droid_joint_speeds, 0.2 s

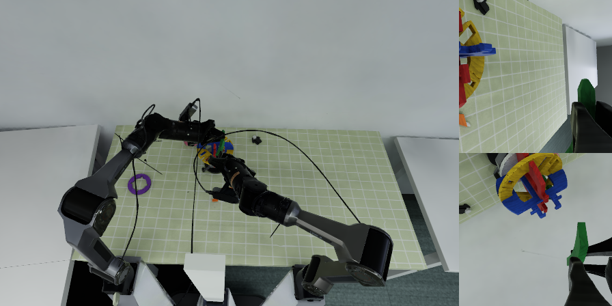R joints 62 79 -65 -56 43 -72, 293 -19 289, 81 31 -50, 0 85 53, 22. L joints -20 98 -86 -59 53 1, 376 0 283, 27 -82 -50, -7 -53 84, 11. Camera -128 -32 944, 55 0 -83, 3 -100 2

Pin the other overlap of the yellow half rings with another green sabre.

[-0.17, 0.26, -0.04, -0.23, -0.23, 0.21, 0.77, 0.00, 0.00, 0.00, 0.00, 0.00, 0.00, 1.00]
